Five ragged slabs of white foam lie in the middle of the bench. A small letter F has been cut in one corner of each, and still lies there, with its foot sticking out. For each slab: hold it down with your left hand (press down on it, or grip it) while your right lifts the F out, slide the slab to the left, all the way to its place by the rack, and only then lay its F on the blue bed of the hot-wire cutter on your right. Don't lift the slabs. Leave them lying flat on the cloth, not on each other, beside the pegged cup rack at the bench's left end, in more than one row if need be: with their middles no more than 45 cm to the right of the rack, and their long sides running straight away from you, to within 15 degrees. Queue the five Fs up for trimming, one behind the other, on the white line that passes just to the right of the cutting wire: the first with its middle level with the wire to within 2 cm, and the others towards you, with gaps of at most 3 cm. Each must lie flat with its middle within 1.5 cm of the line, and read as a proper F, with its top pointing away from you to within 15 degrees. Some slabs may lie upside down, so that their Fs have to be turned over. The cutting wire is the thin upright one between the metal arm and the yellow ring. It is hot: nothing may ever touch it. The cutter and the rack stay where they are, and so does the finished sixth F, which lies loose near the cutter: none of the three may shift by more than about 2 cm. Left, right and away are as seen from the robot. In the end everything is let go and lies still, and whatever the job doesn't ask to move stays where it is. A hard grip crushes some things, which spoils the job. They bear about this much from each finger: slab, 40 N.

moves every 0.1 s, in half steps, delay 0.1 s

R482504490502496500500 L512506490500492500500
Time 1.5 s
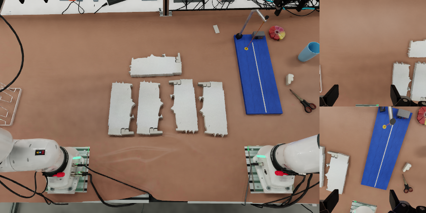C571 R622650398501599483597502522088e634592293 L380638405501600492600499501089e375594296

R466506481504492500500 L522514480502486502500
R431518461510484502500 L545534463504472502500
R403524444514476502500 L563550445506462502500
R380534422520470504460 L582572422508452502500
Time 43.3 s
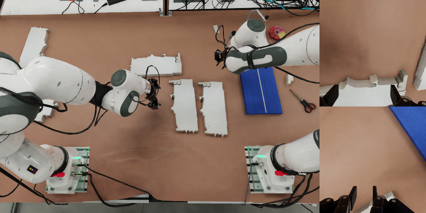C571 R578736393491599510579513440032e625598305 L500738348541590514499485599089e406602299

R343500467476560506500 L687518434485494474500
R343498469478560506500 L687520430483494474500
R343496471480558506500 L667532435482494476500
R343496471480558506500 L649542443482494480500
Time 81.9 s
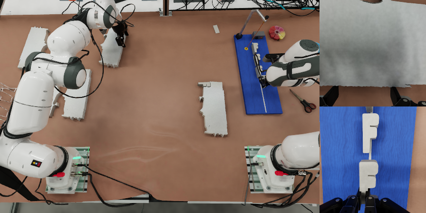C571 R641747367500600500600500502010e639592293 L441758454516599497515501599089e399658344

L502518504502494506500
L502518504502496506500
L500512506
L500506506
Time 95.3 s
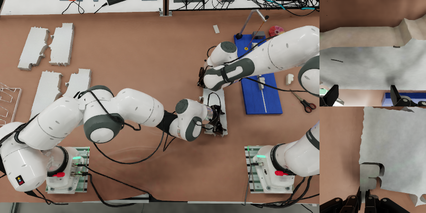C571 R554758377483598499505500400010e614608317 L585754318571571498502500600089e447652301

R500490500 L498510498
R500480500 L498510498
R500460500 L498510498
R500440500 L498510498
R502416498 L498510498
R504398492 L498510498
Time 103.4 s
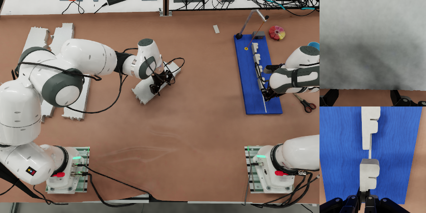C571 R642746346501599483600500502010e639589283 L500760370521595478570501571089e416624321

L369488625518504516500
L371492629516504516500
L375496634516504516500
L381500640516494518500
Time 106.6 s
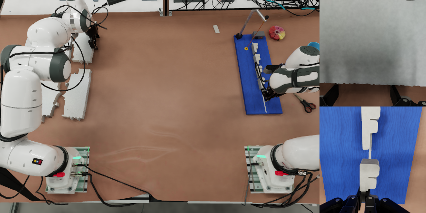C571 R642746346501599483600500502010e639589283 L393761453500600500501500600089e390644343

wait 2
R498518504 L510478498
R498536510498500502491 L520460498
R498548510 L530432497
R500558512 L534408493
R502550512 L534390485
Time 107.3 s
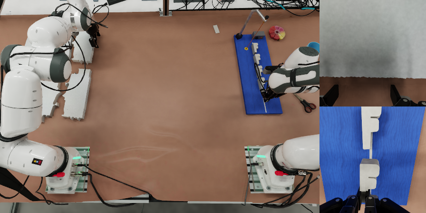C571 R641748346500598482600501501010e639590286 L396758454500600501502499600089e390643343

R502538512 L532382481
R502524512 L526392479496494500500
R500514514 L520406478496494502500
R500510512 L512428478494494502500
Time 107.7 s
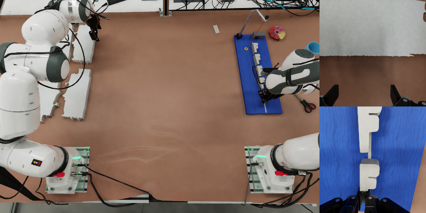C571 R641753346500598480600500501010e638592292 L402742455501600502503498600089e392637340

R500508512 L506446478494496504500
R500508508504498500522 L500468480496496504500
R500508506502498500522 L494480482496496504500
R500502504502500500522 L492488482496496504500
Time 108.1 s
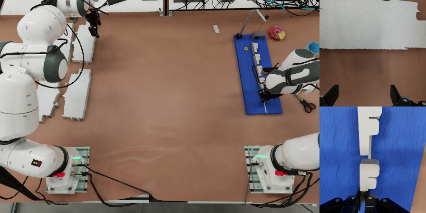C571 R641753347500598481600500502015e638592293 L404735455502600502503498600089e392634338

R500496502502500500513 L492490482496494504500
R500456502 L492490482496494504500
R500418502 L492490482496496504500
R500388500 L492490482496496504500
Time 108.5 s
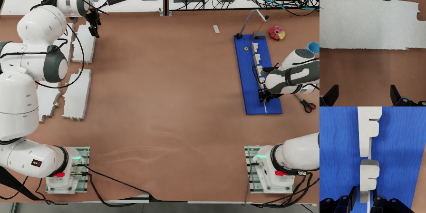C571 R641753347500598482600501502032e638591291 L404735454502600501502499600089e392633338

R500366498 L492490486
R502370492502500498530 L494494488
R504386488502500496530 L496498492
R508414484502500496540 L500502494
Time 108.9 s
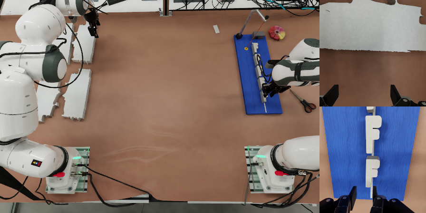C571 R640738349498598482600502502038e639589278 L403734453501600500501500600089e392632338

R510438484500500494540 L502504498
R512464484500500494532 L502504500
R514478484498500494520 L502502504
R514488486498500492507 L502500504
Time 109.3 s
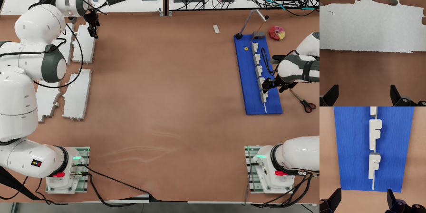C571 R640730349497599483600503502085e640588268 L403734452500600499501501600089e392632337

R514490484498500492500 L502500506
R514490486498500492500 L502500506
R514490486498500492500 L502500506
R510488488 L502500506
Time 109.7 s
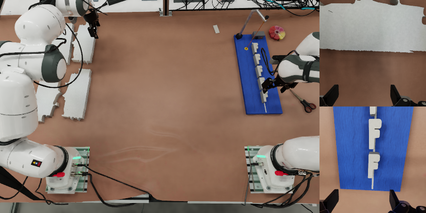C571 R640730349498598483600502503088e640588268 L403734452500600499501501600089e392632337

R506490490 L500500506
R504490494 L500500504
R502496496
R500500496
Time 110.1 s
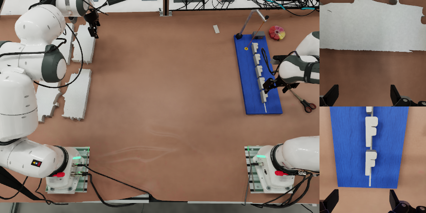C571 R641728348501598482600500502088e640588266 L403734452500600500501500600088e392632337

R500504496
R500504498
hold
hold
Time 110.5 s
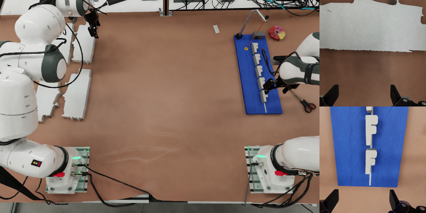C571 R641728347501598482600500502088e640588265 L403734452500600500501500600088e392632337

R500502504
R500502504
R500502504
R500502504
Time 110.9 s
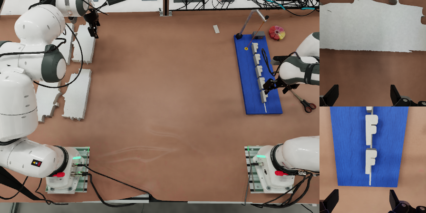C571 R641728347501598482600500502088e640588265 L403734452501600500501500600088e392632337

R500502504
R500502504
R500502504
R500502504
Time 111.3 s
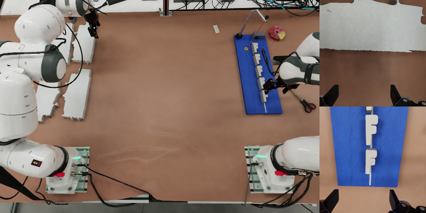C571 R641728347501598482600500502088e640588265 L403734452501600500501500600088e392632337

R500502504
hold
hold
hold
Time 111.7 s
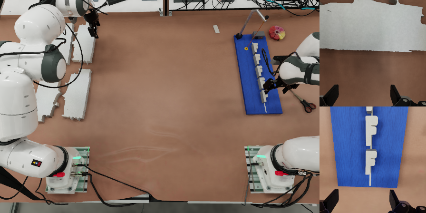C571 R641728347501598483600500502088e640588265 L403734452501600500501500600088e392632337

done
